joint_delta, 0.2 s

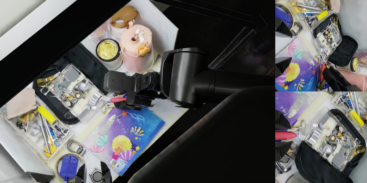R joints 1 -23 37 -103 -6 54 12, 337 -77 51, 36 36 -86, 71 -71 0, 27. L joints 2 56 -72 -107 34 -6 30, 230 111 95, 65 -44 -62, -56 -83 0, 41. Camera 144 26 1007, 17 -16 -97, -68 -74 0

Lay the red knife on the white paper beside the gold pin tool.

R490511506532504483500501 L500500500500500500500501
